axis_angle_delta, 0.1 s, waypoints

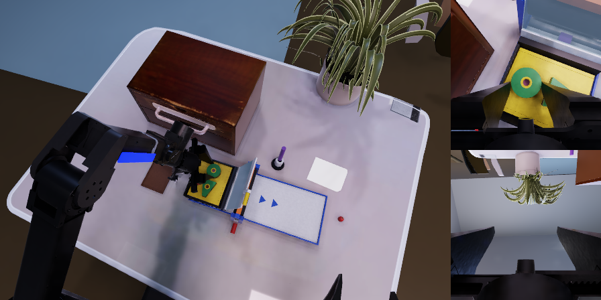R 243 -268 308, 98 2 -18, -2 100 4, 90. L 439 112 54, 20 -54 -81, -93 -36 0, 48. Camera 225 -25 803, 36 14 -92, 32 -95 -2

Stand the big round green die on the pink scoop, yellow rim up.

right position: 0.0 0.0 0.0
left position: 0.0 0.0 0.8; rotation: -0.29 0.18 -0.94 0.1; gripper: 5.4
